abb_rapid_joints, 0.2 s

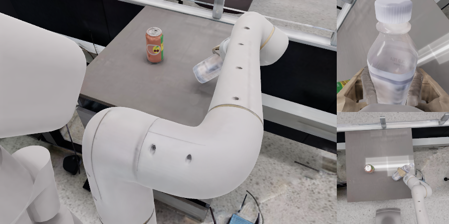R joints 29 12 -27 82 29 54 27, 666 -169 105, 54 35 -77, -37 -72 -59, 62. Camera -1 -277 641, 57 26 -78, 41 -91 0
MoveAbsJ [28.8,12.0,-26.7,82.0,28.7,54.3,27.3], vmax, fine, tool0;
g_MoveTo 61.6;

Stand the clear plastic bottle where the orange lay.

MoveAbsJ [29.2,0.1,-19.3,92.2,20.2,44.3,14.7], vmax, fine, tool0;
g_MoveTo 20.6;
